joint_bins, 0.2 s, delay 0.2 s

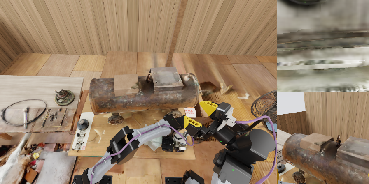R joints -36 39 62 -15 -76 9, 197 -195 445, 76 65 3, 65 -76 -2, 93. L joints -62 131 115 -66 2 40, 225 -173 64, 4 -14 -99, -98 19 -7, 93. Camera -60 21 862, 63 -1 -77, 2 -100 2

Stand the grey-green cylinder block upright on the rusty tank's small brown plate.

128 128 128 128 128 128 255 128 128 128 129 128 128 255
